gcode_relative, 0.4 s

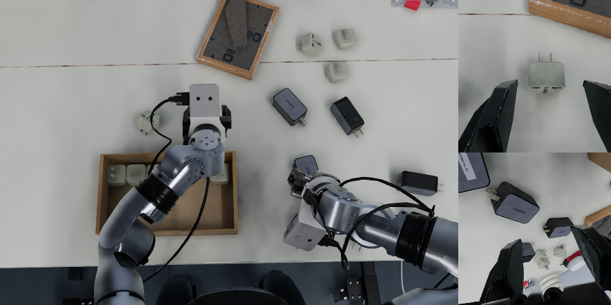R 268 -125 117, 51 10 -85, 29 92 27, 47. L 428 43 54, 77 0 -64, 0 -100 0, 53. Camera 54 11 917, 31 -1 -95, -2 -100 0

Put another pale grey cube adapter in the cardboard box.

T1 G91 G1 X0.0 Y0.0 Z0.0 A0.0 B0.0 C0.0 S45.8
T2 G91 G1 X11.8 Y0.1 Z-17.9 A0.0 B0.0 C0.0 S53.6
